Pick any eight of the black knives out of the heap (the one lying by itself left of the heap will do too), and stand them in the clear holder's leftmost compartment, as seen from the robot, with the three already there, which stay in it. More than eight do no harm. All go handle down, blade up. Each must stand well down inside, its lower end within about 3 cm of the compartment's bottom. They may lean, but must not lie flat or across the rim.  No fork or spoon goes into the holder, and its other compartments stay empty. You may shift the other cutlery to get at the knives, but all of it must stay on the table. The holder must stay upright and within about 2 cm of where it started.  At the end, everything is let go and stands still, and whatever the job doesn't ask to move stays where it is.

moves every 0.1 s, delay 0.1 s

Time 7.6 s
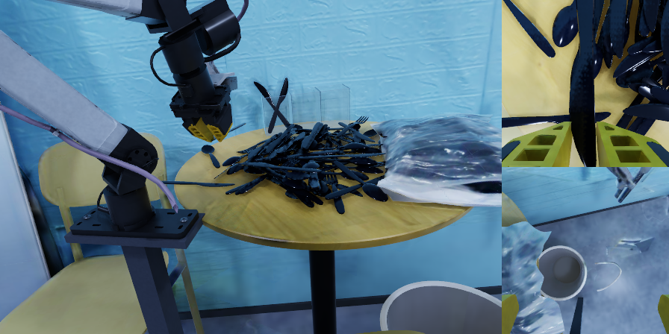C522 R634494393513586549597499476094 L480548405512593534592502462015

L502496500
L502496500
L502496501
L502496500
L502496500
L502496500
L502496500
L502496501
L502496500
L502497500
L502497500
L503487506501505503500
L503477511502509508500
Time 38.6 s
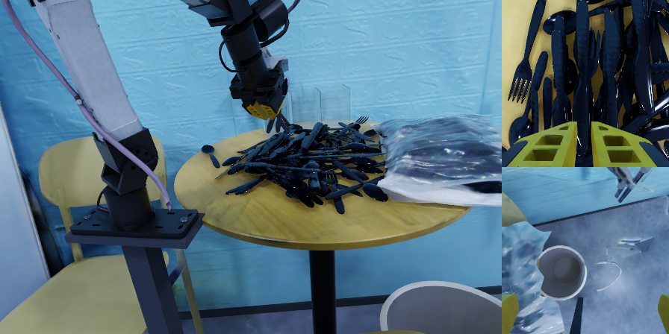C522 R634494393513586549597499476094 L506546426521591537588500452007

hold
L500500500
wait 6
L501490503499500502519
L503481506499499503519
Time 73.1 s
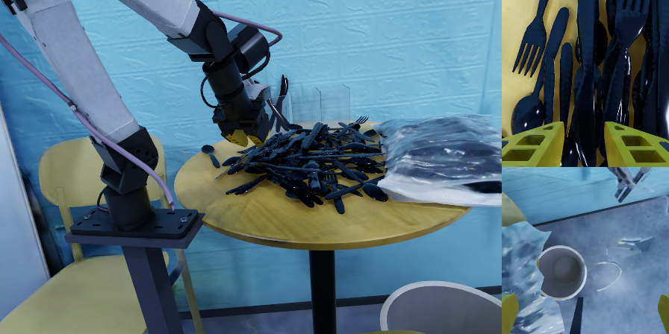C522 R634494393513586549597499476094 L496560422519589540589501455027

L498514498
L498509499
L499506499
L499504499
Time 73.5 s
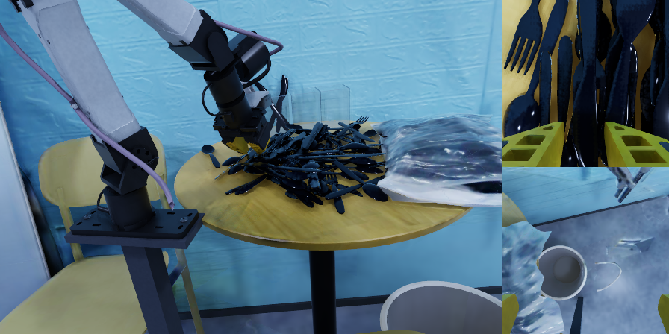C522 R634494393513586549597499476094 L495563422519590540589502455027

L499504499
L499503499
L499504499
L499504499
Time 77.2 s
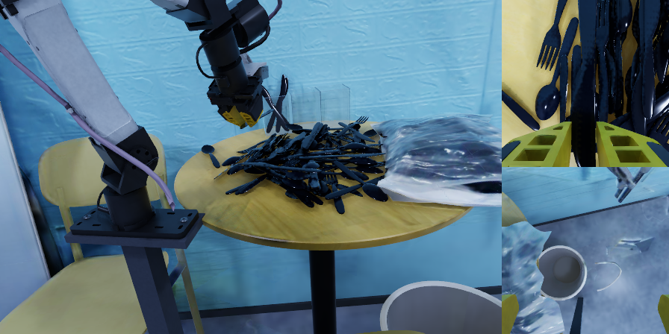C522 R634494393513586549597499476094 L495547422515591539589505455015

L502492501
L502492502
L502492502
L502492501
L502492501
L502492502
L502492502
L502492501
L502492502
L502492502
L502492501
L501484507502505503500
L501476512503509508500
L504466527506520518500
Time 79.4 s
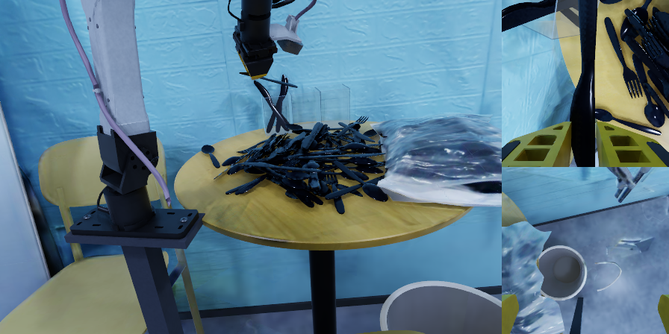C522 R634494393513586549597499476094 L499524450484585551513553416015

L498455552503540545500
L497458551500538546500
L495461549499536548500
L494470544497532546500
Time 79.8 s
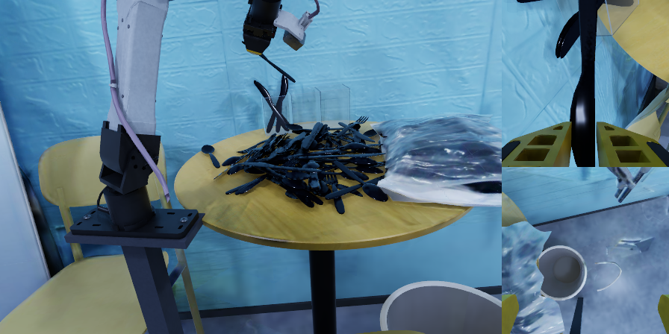C522 R634494393513586549597499476094 L501513466472574561458548423015

L493477539495528545500
L493489531494522539500
L494498525494517532500
L497512514496510521500
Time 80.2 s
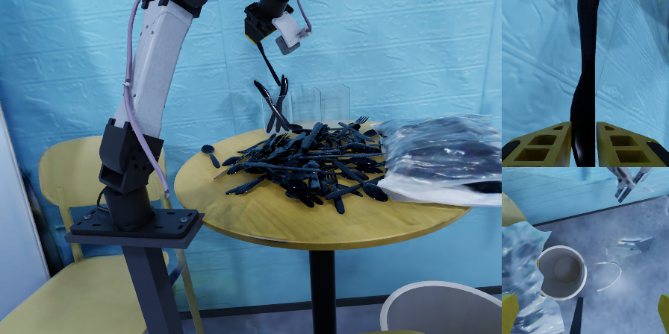C522 R634494393513586549597499476094 L502511477461563567424519438015

L501521509498505512500
L501531502498502507500
L502538499498501505500
L504538497498501504500
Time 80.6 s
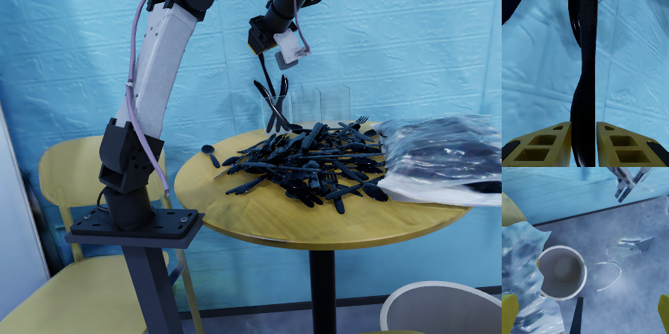C522 R634494393513586549597499476094 L503520479459561568422515439015

L506534495499500503500
L505528496
L504527497
L501519499
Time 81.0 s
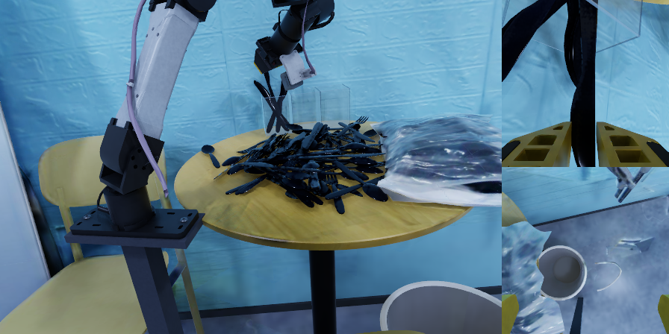C522 R634494393513586549597499476094 L506530477459561568421513440015

L499511500
L498505500
L498504500
L498503500
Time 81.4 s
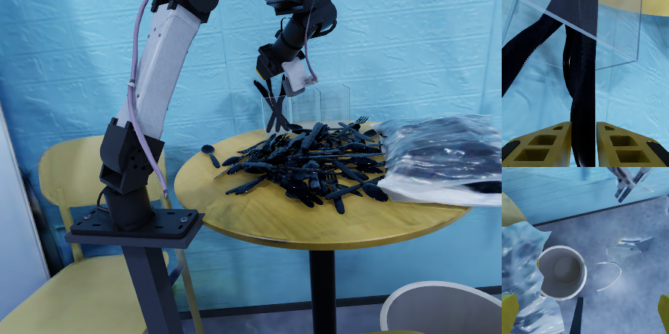C522 R634494393513586549597499476094 L506532477458561568421513440015

L498503501
L498503501
L498503501
L498503501
L498503501
L498503501
L499503500
L499502500
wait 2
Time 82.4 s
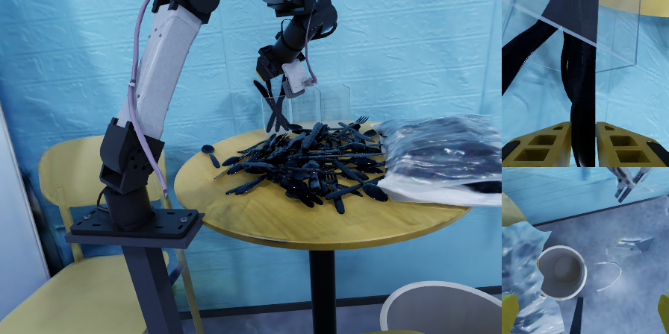C522 R634494393513586549597499476094 L506532477457560567421512439015

hold
hold
L499500500500500500514
L499500500500500500512
L499500500500500500506
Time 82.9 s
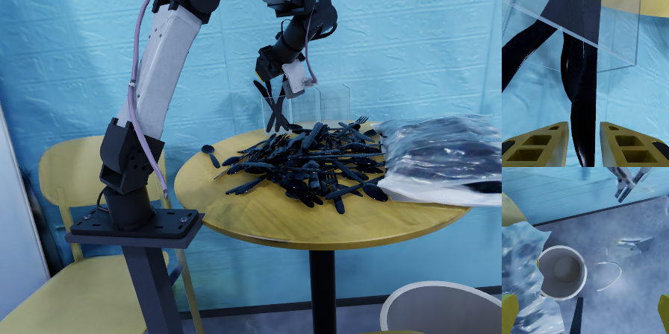C522 R634494393513586549597499476094 L505532477457560567421512439027

hold
hold
hold
L503493493500498495500
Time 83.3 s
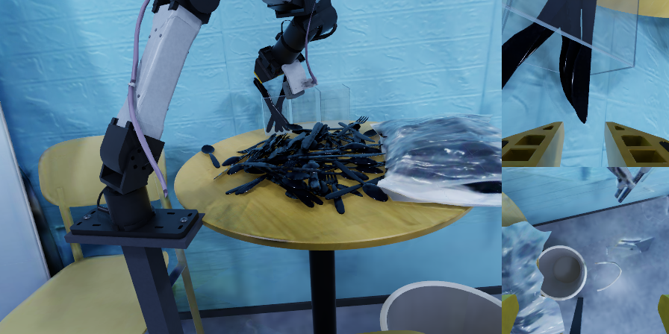C522 R634494393513586549597499476094 L505533477457560567421512439027

L506488486501495491500
L510491477503488479500
L518493472507481466500
L520495468510474456500
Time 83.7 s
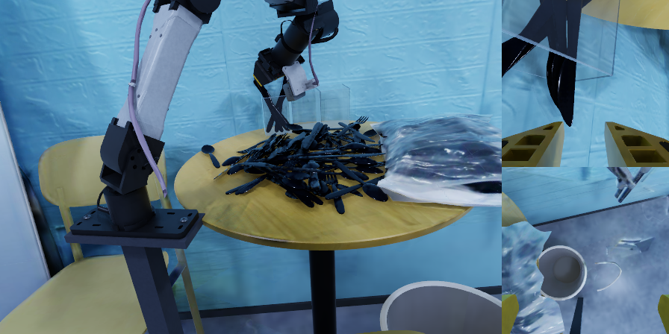C522 R634494393513586549597499476094 L507536470458565563432523430027

L518497464510469451500
L516497461508465449500
L517498461507463448500
L520497461506461448500
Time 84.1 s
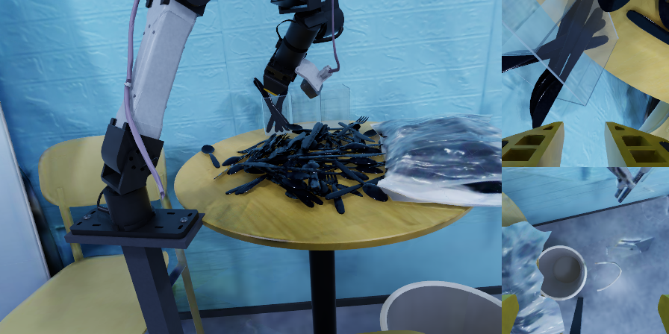C522 R634494393513586549597499476094 L510540459469576556474550417027

L521497459504459449500
L521495458502458449500
L521494458501457449500
L521491458498457450500
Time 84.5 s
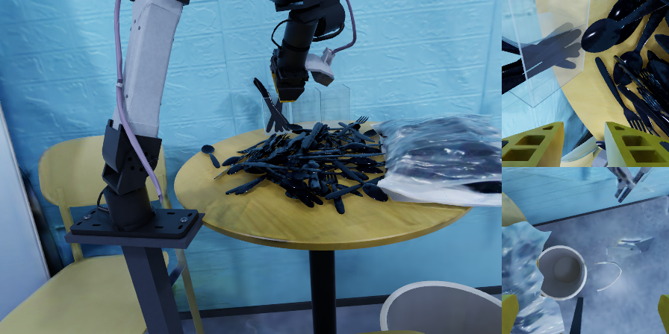C522 R634494393513586549597499476094 L514543448482584551525554419027

L522490458496457452500
L521490460494459455500
L520491462492461458500
L516491467492467464500
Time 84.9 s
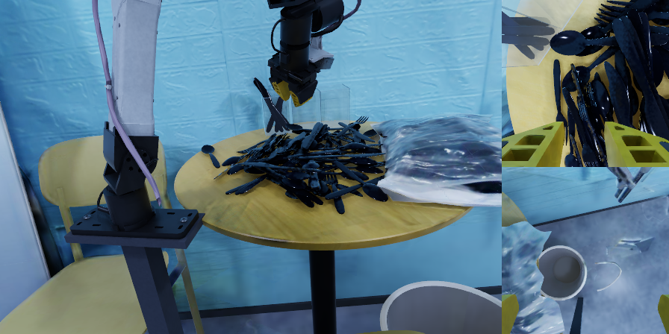C522 R634494393513586549597499476094 L521544436500590544576528442027

L514491471492472469500
L512492478493479476500
L510493483494485482500
L507492489496491487500
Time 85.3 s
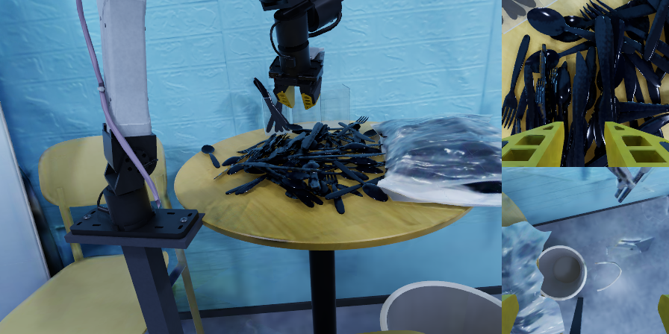C522 R634494393513586549597499476094 L523545431508591540591509460027

L506490491498496491500
L506487493499499493500
L506486494500501494500
L505486495500501494500
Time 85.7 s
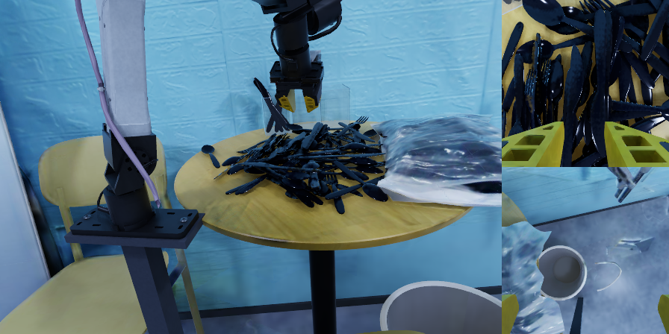C522 R634494393513586549597499476094 L523546430509592539593507463027

L505486495500501494500
L505486495500502494500
L505486495500502494500
L505486495500502495500
L505486495500502495500
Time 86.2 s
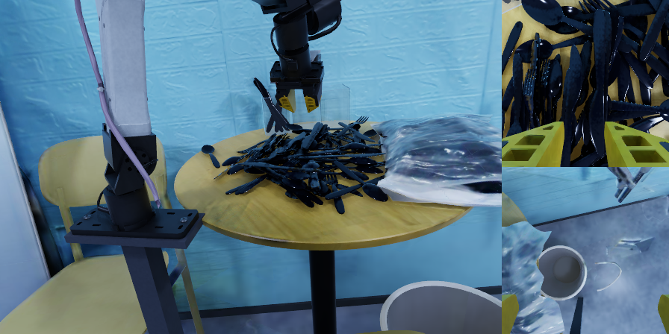C522 R634494393513586549597499476094 L523546430509592539593506463027

L505486495500502495500
L505486495500502495500
L505486495500502495500
L505486495500502495500
L504487496500501495500
L503492498500501497500
L502497499
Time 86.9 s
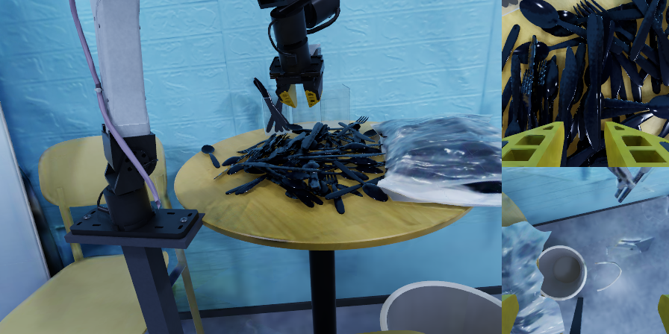C522 R634494393513586549597499476094 L524542429514591539593502462027

hold
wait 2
L502509499501500499500
L503519499502501498500
L499533496503501499500
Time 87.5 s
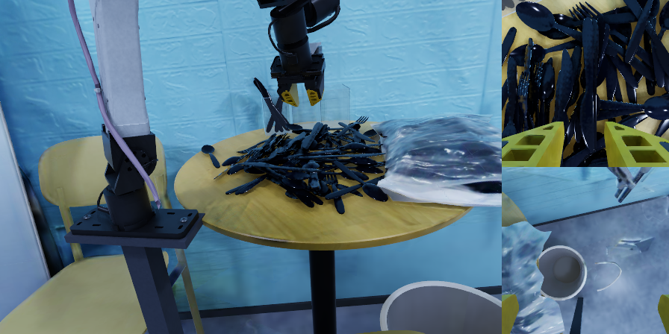C522 R634494393513586549597499476094 L526546429518590540592499461027

L495540494503501500500
L494536495
L493530498
L494524501
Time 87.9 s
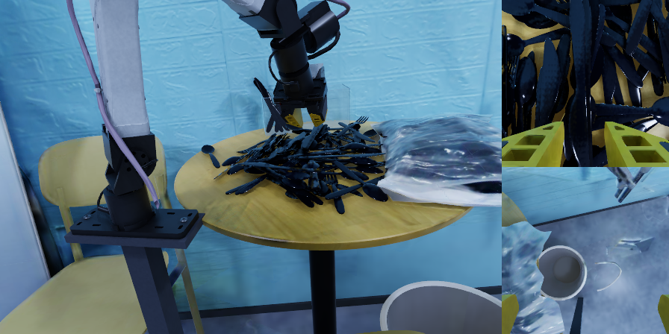C522 R634494393513586549597499476094 L526554427521588542591497460027

L494524501500498503500
L493523501500498504500
L493524500499498505500
L493520500499499505500
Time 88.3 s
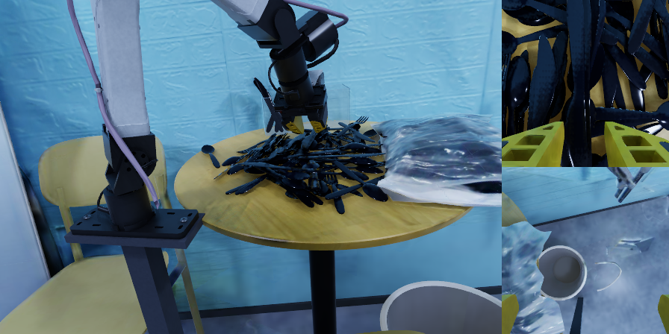C522 R634494393513586549597499476094 L526557427522588542592497460027

L494517501500499505500
L494514501500499505500
L494514501500499505500
L494514501500499505500
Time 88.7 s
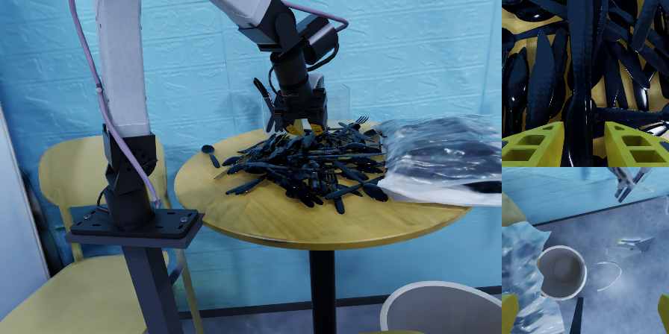C522 R634494393513586549597499476094 L526558427522588542592497460027

L494514501500499505500
L494514501500499505500
L494514501500499504500
L494511501500499503500
L496505501
L498503501
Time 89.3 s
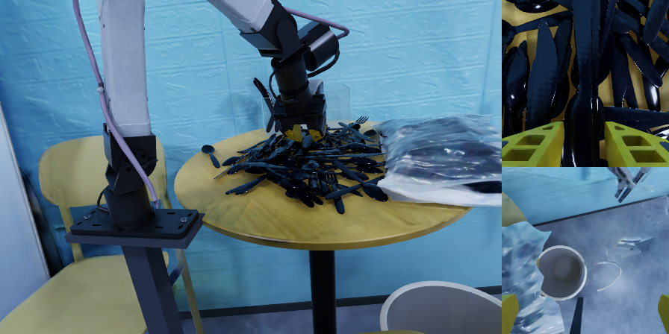C522 R634494393513586549597499476094 L525561427519589542592499460027

L498503501
L498502501
L498503501
L498503501
L498502501
L498503501
L498503501
L498502501
L498502501
L498503501
L498503501
L498502501
L498503501
L498502501
L498502501
L498503501
L498503501
L498503501
L498503501
L498503501
L498503501
L498502501
hold
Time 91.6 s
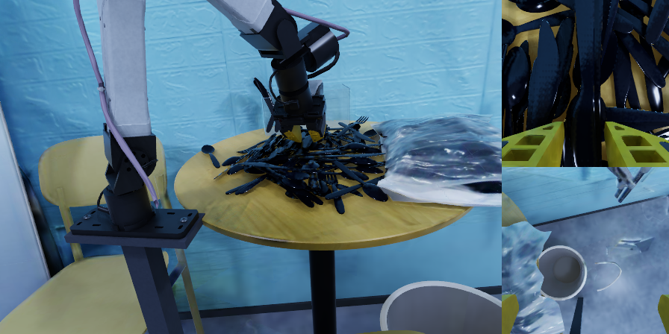C522 R634494393513586549597499476094 L525562427518589542592500461027

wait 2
L499500501500500501495
L500500501500500501495
L500500500500500500494
L500499500500500500494
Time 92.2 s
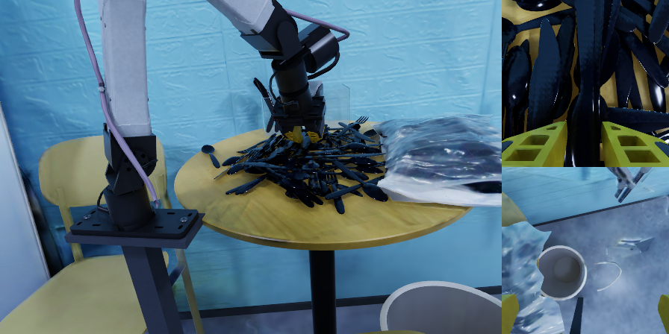C522 R634494393513586549597499476094 L525562427518589542592500461019

L500499500500500500494
L500499500500500500494
L500499500500500500494
L500499500500500500495
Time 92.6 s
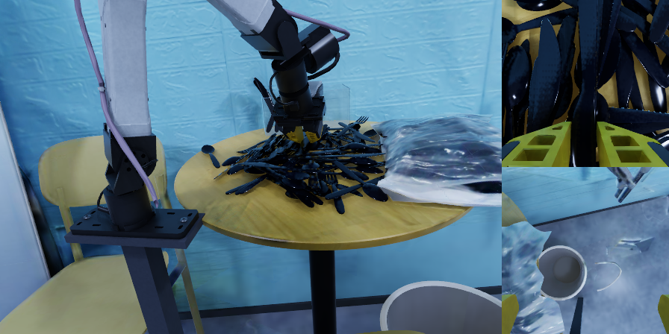C522 R634494393513586549597499476094 L525562428518589542592500461016

L500499500500500500495
L500493500500500500507
L500488500
L501475500
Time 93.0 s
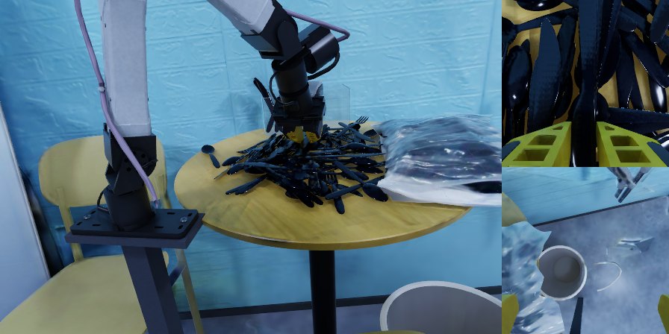C522 R634494393513586549597499476094 L523562427515590542592502461015

L504462501
L508449504502500495500
L514438507504500492500
L514438507504500491500
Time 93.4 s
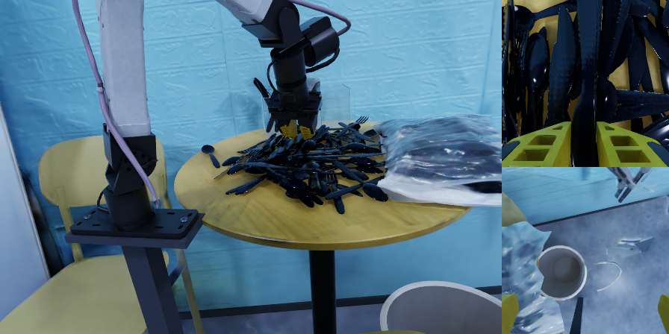C522 R634494393513586549597499476094 L522555426511591539592506461016

L512445507504500492500
L510464505503500493500
L509480504503500493500
L507485503503500494500
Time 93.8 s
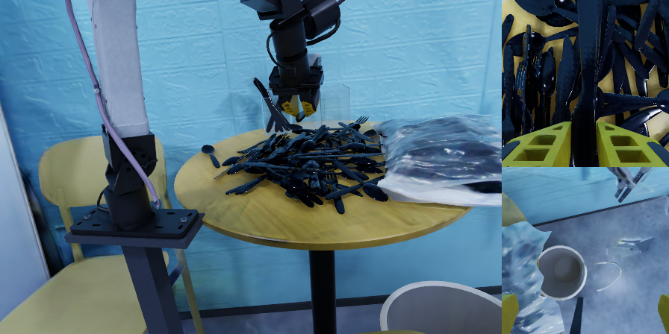C522 R634494393513586549597499476094 L523547427513591540592504461016

L506485503503500495500
L504486502502500496500
L504486502502500496500
L504486502502500496500
L504486502502500496500
L504486502502500496500
L504487502502500496500
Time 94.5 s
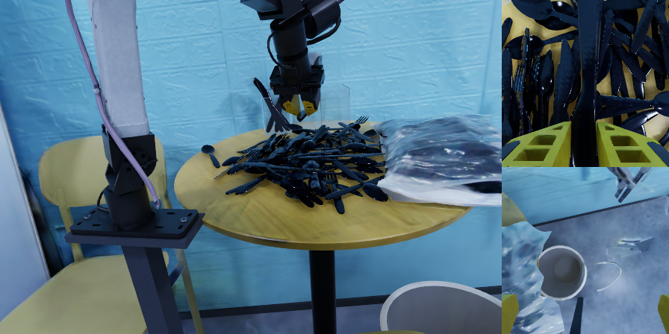C522 R634494393513586549597499476094 L524546427515590541592503461016

L504488502502500496500
L504491501501500497500
L503493501
L504493501
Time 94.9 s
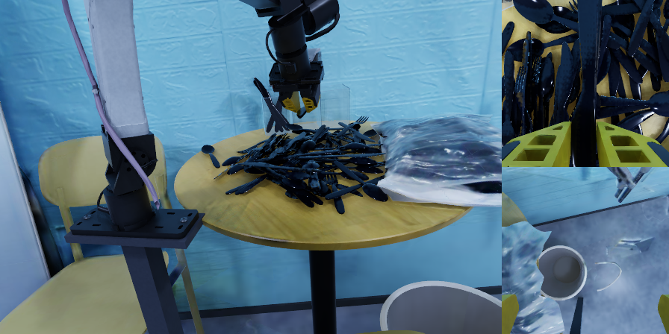C522 R634494393513586549597499476094 L524545427515590542592502461016

L504493501
L504494501
L504494501
L503493501
L503493501
L504494501
L504494501
L504493501
L502486507502505503500
L500480513503509508500
L498475524506520517500
L494478533508529527500
L491483538508537535500
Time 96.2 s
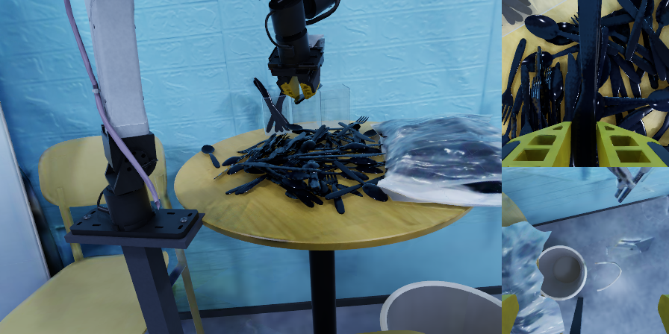C522 R634494393513586549597499476094 L523536432511589543585514449016

L491484538507542539500
L492480538506545540500
L492477539506547541500
L491476539505547542500
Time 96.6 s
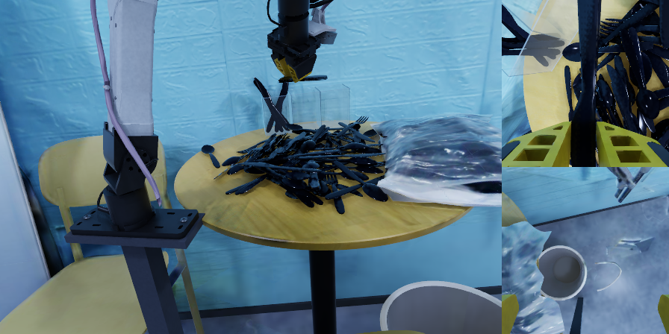C522 R634494393513586549597499476094 L519527443495587549540547421016

L490476539503546543500
L489477539502545544500
L489477541501544545500
L487479542499542547500
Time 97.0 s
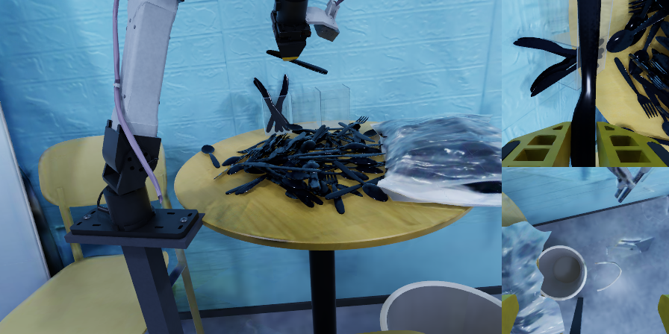C522 R634494393513586549597499476094 L516518453486582556490555417016

L486481544498540548500
L484487546497537548500
L482491547496534549500
L481498544495528546500
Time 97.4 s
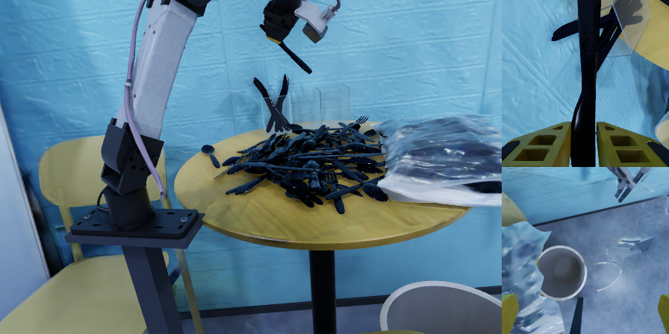C522 R634494393513586549597499476094 L512509468475572565441542431016

L482503541494523542500
L484512535493517536500
L486517531493512531500
L494529519495508521500
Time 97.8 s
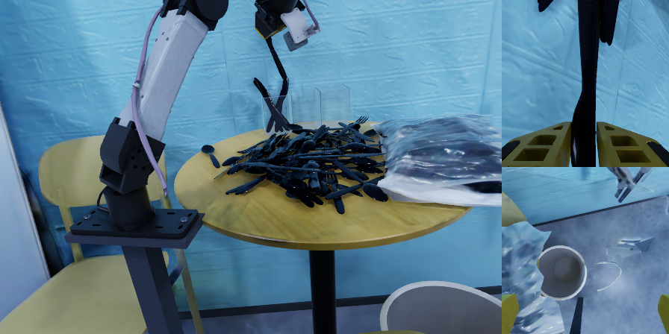C522 R634494393513586549597499476094 L508509479464564568419514443016

L500538510497505513500
L501547499495503509500
L500542492496501506500
L501532491499501503500
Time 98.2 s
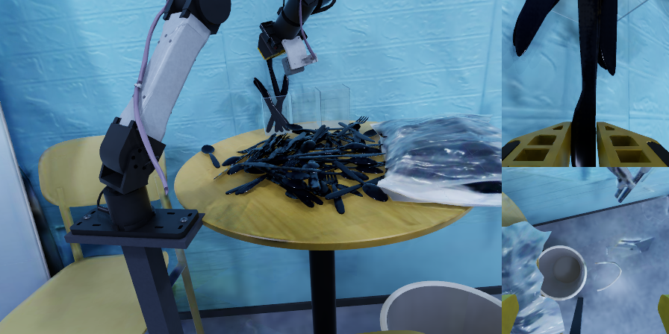C522 R634494393513586549597499476094 L509524482460562567416504446016

L503528490
L503524491
L502521491
L499512494
